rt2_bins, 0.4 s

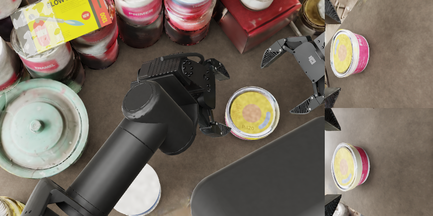R 289 -242 95, -5 56 -83, -99 -10 -1, 108. L 307 -142 91, -23 -51 -83, 91 -41 0, 108. Camera 105 100 1107, 24 -10 -96, -40 -92 0

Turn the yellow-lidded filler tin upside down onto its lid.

0 124 128 123 128 128 128 1 125 128 123 128 128 128 1
